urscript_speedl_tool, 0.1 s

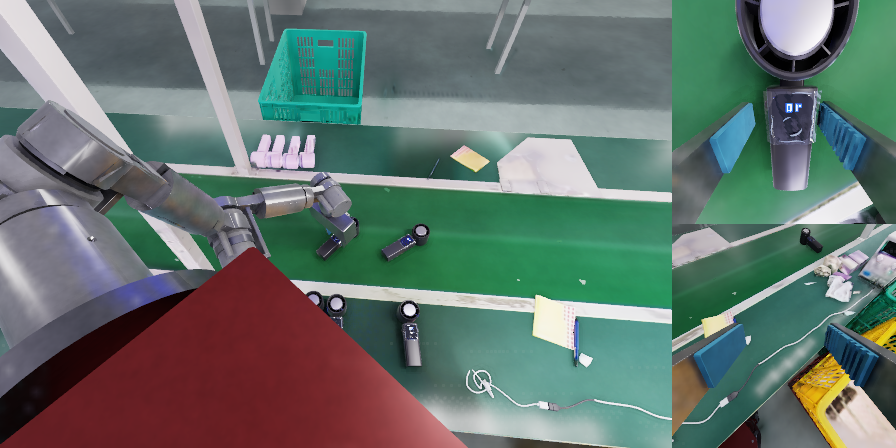R 654 648 30, 54 67 50, 70 -3 -71, 74. L -4 849 535, 12 99 12, 71 0 -71, 57. Base. Head 43 56. Camera 881, -1 82 57, 100 1 0

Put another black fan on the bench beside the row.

speedl(in_tool([0.000, 0.000, 0.000, 0.00, 0.00, 0.00]), a=5) # right
rq_move(0) # right
speedl(in_tool([0.006, 0.001, 0.009, 0.00, 0.00, 0.00]), a=5) # left
rq_move(56) # left
set_base([0.000, 0.000, 0.00])
set_head([0.00, 0.00])
